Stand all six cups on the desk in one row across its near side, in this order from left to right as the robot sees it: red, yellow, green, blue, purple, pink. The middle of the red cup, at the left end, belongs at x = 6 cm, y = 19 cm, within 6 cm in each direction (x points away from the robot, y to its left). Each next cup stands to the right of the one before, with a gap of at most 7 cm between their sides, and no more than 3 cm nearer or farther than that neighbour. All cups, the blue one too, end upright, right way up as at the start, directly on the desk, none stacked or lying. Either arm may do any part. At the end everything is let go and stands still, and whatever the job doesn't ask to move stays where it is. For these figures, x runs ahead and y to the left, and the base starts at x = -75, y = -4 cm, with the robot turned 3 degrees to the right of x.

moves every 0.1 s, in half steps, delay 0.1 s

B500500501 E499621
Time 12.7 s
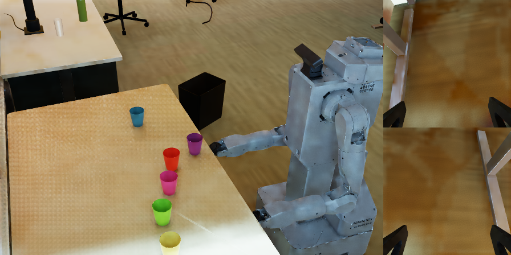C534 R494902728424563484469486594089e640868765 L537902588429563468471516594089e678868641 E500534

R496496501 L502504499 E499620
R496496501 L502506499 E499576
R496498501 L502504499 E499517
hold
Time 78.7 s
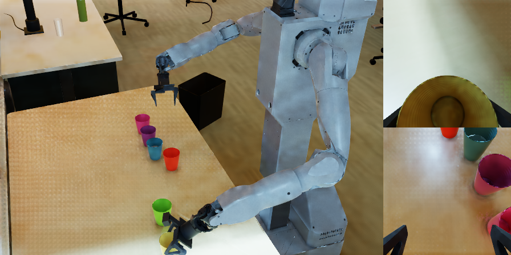C534 R469788723509571430401500487089e554735819 L477811520429571503505501600075e617751552 E500555

L499498502500500500492
L500498500500500500495
L500498500500500500506
L499478502
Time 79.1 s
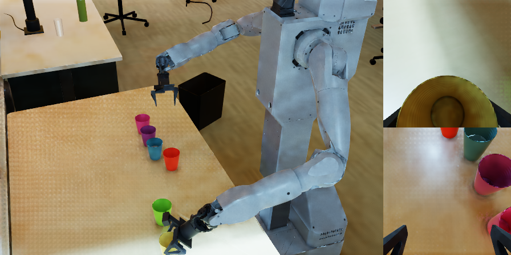C534 R469788723509571430401500487089e554735819 L477811521429570503505500600074e617751552 E500555

L499458502
L501444504
L502438499
L505462491
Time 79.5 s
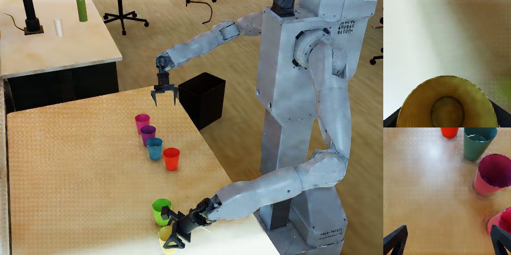C534 R469788723509571430401500487089e554735819 L476805523429571505506499600074e618750551 E500555

L506486495
L505500497
L504502499
L503500497
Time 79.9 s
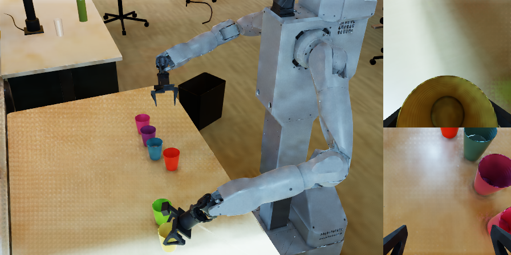C534 R469788723509571430401500487089e554735819 L476800522429570504506501600074e619748549 E500555

L503498497
hold
hold
hold
hold
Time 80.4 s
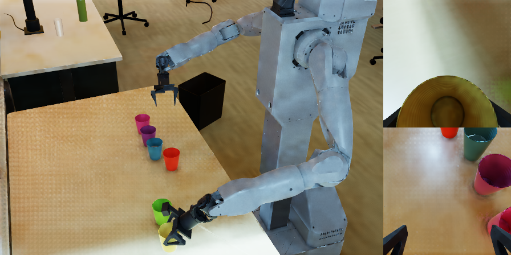C534 R469788723509571430401500487089e554735819 L477801522429570504505500600074e619748549 E500555

L500496500
L500496500
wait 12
L500496500
L499478502
L500460506
L497434537500504500500
L496416560
L495426599499508502500
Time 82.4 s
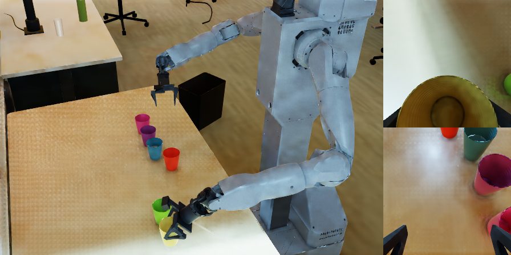C534 R469788723509571430401500487089e554735819 L477794527430571504506500600074e621747549 E500555

L494444624499510502500
L498476637500510500500
L497488647502510501500
L494492649502510501500e492520519
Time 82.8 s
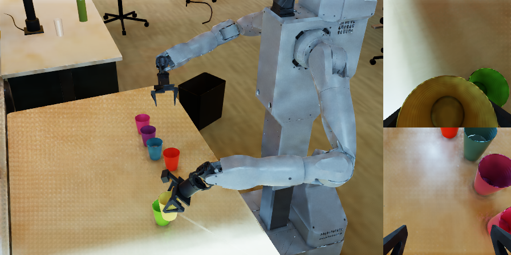C534 R469788722509571430401500487089e554735819 L476784548430571506510502599074e622749550 E500555

L495494645502508501500e487516517
L495494641502510501500
L488488628499508502500
L489506639501508502500
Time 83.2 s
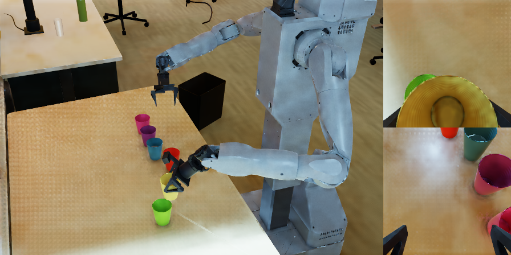C534 R469788723509571430401500487089e554735819 L476785575431571510515501599074e621755555 E500555

L493520646504510501500e470528537
L495542634504508501500e474522532
L493554617502508501500
L485558571
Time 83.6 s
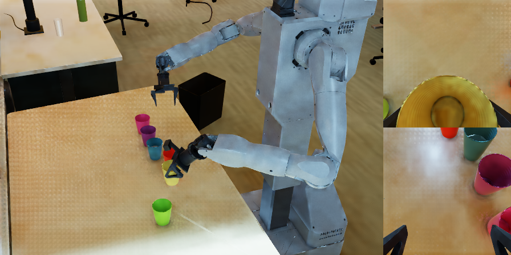C534 R469788723509571430401500487089e554735819 L476793603432572515522500598074e616762562 E500555

L489574557501504502500
L494570532e489500507
L496556511e492492498
L494528492
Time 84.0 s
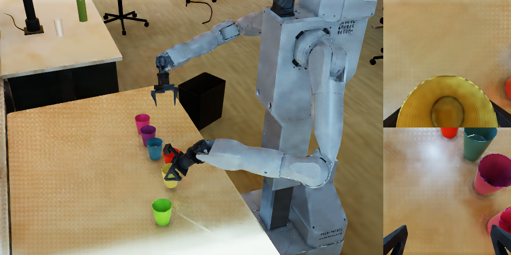C534 R469788723509571430401500487089e554735819 L475808615432572518524499597074e614766568 E500555

L486508483
L494504492498498501516
L497500497498498501516
L498498499500500500511e496490493
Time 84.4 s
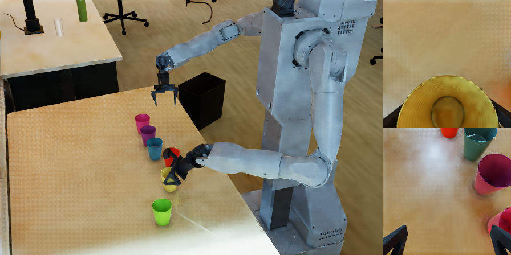C534 R469788723509571430401500487089e554735819 L474811613431571516523500597083e613765567 E500555

L498496499e497488491
L499494498
L495488490
L497494495
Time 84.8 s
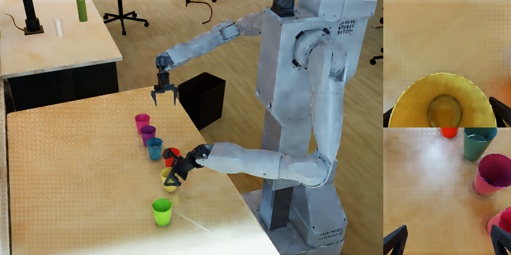C534 R469788723509571430401500487089e554735819 L474812614432571516523500597088e613765567 E500555

L499498504
L501496502
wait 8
L499482502
L499466502
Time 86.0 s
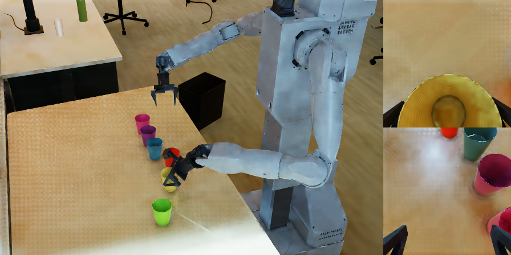C534 R469788723509571430401500487089e554735819 L474811613431571516523500597088e613764566 E500555

L502434507
L501408509499502502500
L514410536499508502500e490470472
L526428558499512502500e490470472
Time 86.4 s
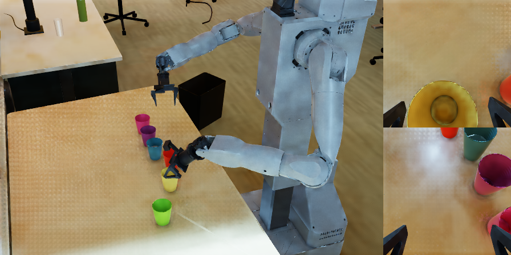C534 R469788723509571430401500487089e554735819 L475800615431571517524499597088e612763565 E500555

L541456586498516499500
L549478599498518501500
L551502606500516500500e494500505
L550516603502514499500e492500506
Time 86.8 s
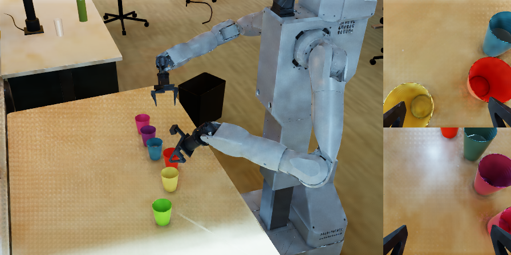C534 R469788723509571430401500487089e554735819 L483792631433571523533501594088e612760562 E500555

L527514563500510500500
L503508524
L496504507
L499502504e492488493
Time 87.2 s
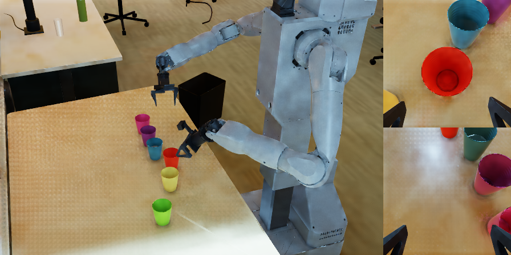C534 R469788723509571430401500487089e554735819 L489796642435571527539501592088e611761563 E500555

L499498504e492488491
L496492499
L492488491
L497494495
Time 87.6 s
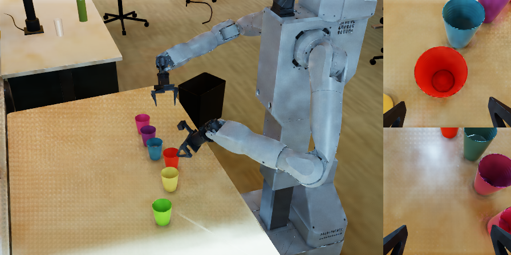C534 R469788723509571430401500487089e554735819 L489797644435571528540500592088e610761563 E500555

hold
hold
hold
hold
L500496500
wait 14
L491510501
L484524505
L467542511
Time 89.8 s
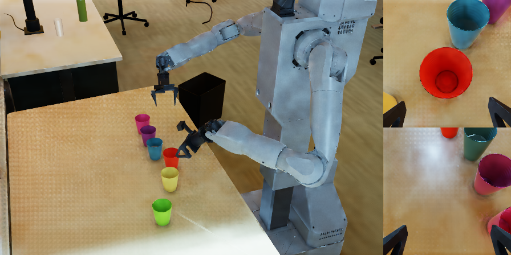C534 R469788723509571430401500487089e554735819 L488798642435571526539501592088e609760563 E500555

L459548523e457500518
L466532521e461494511
L460520515
L449518516
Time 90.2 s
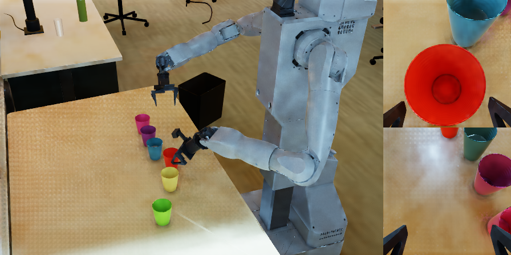C534 R469788723509571430401500487089e554735819 L482808645436572526539501592088e603761566 E500555

L467518513
L483510522
L485504521
L488504511502502499495e482492503
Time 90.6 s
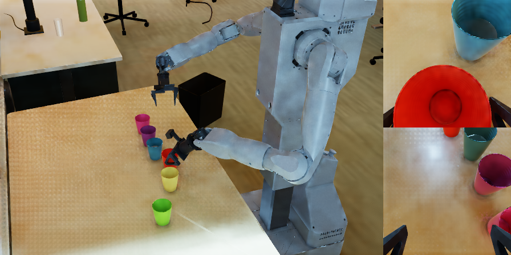C534 R469788723509571430401500487089e554735819 L476811647435571526538501592088e599762569 E500555

L493498504502502501495e489488496
L495492503502502501492
L499492504502500501492
L501496504500500500492
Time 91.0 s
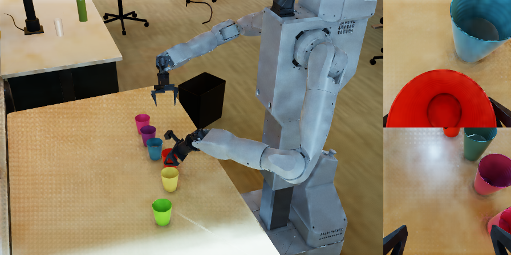C534 R469788723509571430401500487089e554735819 L474812648435571527539501592080e597762569 E500555

L501498504500500500492
L501496504500500500492
L502498501500500500492
L500496500500500500495
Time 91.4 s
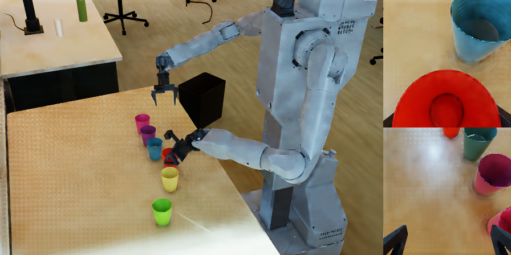C534 R469788723509571430401500487089e554735819 L474812648435571527539501592074e597762569 E500555

L500496500500500500495
L501476502500500500506
L500458500
L498442501
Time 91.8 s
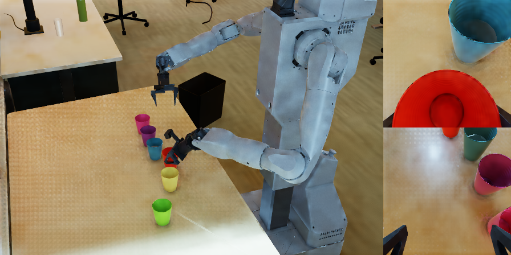C534 R469788723509571430401500487089e554735819 L475810649435571528540500592074e596762569 E500555

L497442495
L496460493e491478483
L497482495e493482488
L497492495
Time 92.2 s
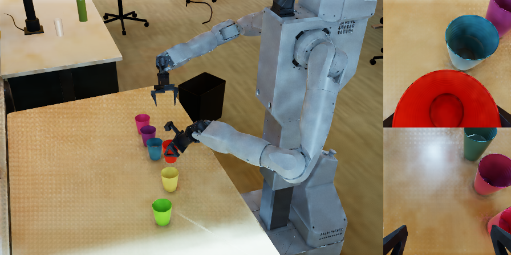C534 R469788723509571430401500487089e554735819 L475802650435571528540500592074e596760568 E500555

L497498495
L499498496
L499498496
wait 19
L501478496
L500460492
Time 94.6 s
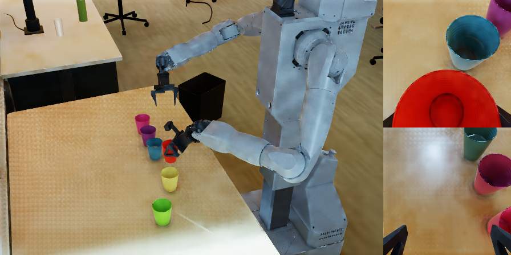C534 R469788723509571430401500487089e554735819 L474801649435571528540500592074e595759566 E500555

L506432460500496500500
L510416434502494501500
L514428393499492502500e534430423
L519450368498492501500e545418413
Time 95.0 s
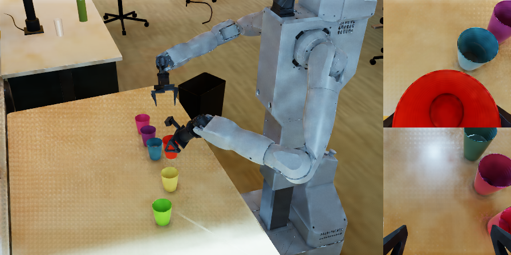C534 R469788723509571430401500487089e554735819 L476789641434570527537499593074e599754561 E500555

L521468350496490499500e559420418
L522472339498488499500e571424425
L523488342498488499500
L525500349498490499500
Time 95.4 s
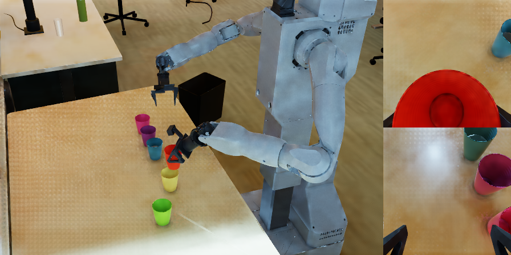C534 R469788723509571430401500487089e554735819 L479785614433571522531500595074e609742547 E500555

L521534368498490499500
L521570383498490499500
L519600422501492498500
L517612459501496496500
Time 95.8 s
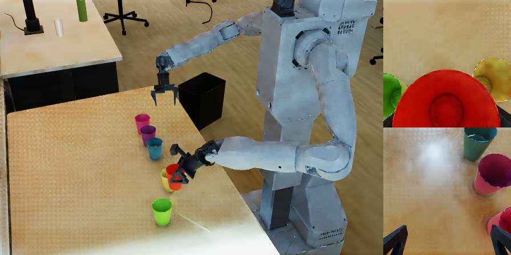C534 R469788723509571430401500487089e554735819 L482792588430570516523502597074e619734540 E500555

L509590490
L500564506e497534522
L498536512e499526518
L497524510
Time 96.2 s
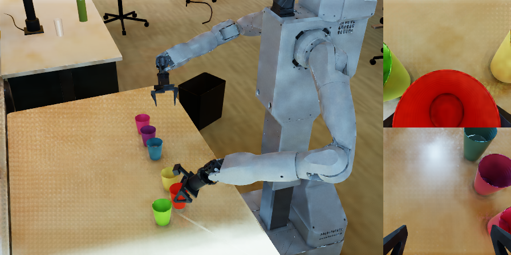C534 R469788722509571430401500487089e554735819 L485809584431571515522502597074e621739543 E500555

L501514509502500499516
L498502506502500501516
L498498506500500500511
L501496504
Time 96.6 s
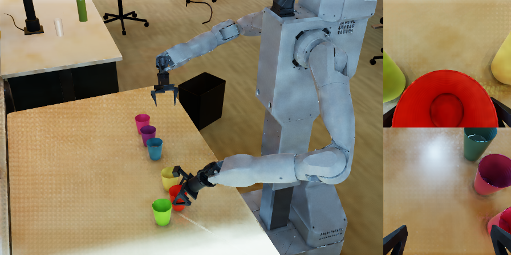C534 R469788722509571430401500487089e554735819 L484812585431571515522501598087e621741544 E500555

L500496506
L501498504
hold
L499496504
L499496502
hold
L500496500
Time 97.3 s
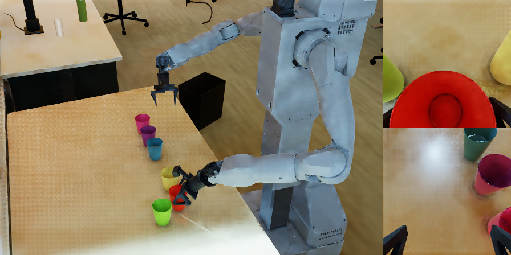C534 R469788722509571430401500487089e554735819 L484812585431571515522501597088e620741544 E500555

hold
hold
hold
L500496500
hold
hold
hold
hold
hold
hold
hold
hold
L499496498
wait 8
L501478498
L501458498
L495424490501510498500
L490398472499520498500
L478402435497540497500
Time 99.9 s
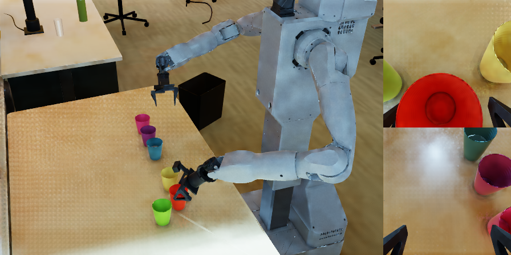C534 R469788722509571430401500487089e554735819 L485805587434573520528498596088e620738542 E500555

L470426413493548496500
L477458418492538493500
L476470422493540496500
L477478439494532498500
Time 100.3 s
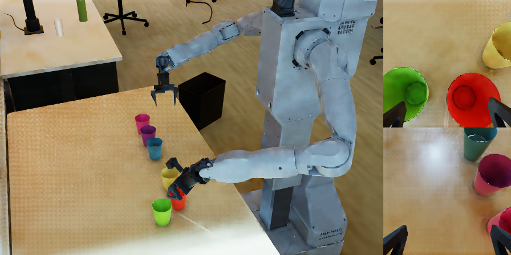C534 R469788722509571430401500487089e554735819 L482794575446576536554499584088e616728538 E500555

L472482435492536498500
L479486454495532496500
L472492441495540496500e435498516
L468496421492554498500e415500526
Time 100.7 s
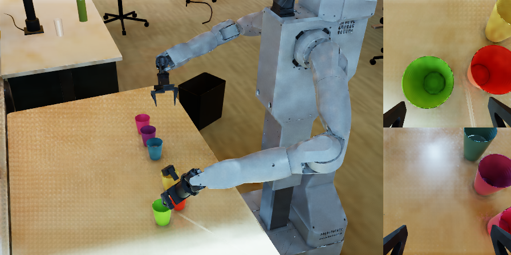C534 R469788722509571430401500487089e554735819 L481794563460579546574499567088e607724538 E500555

L469516430492542498500
L469516457494526500500
L483506493499512502500
L494504505
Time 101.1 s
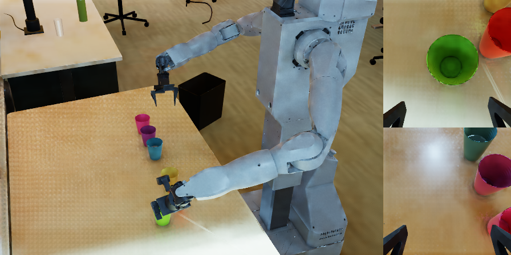C534 R469788722509571430401500487089e554735819 L476796551472582550588501547088e595725542 E500555

L500500506
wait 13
L500496500
L500496500
hold
hold
hold
hold
hold
hold
L498496499
L497510510
L496524520
L495542536
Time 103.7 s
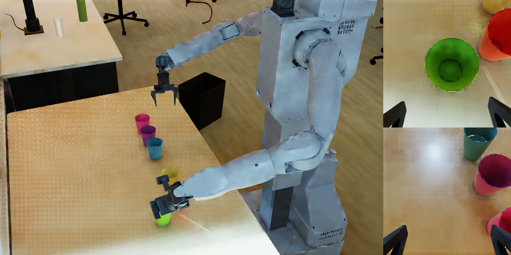C534 R469788722509571430401500487089e554735819 L475797552473582551589501546088e593726543 E500555

L491556551
L490544545
L485538548
L478534545
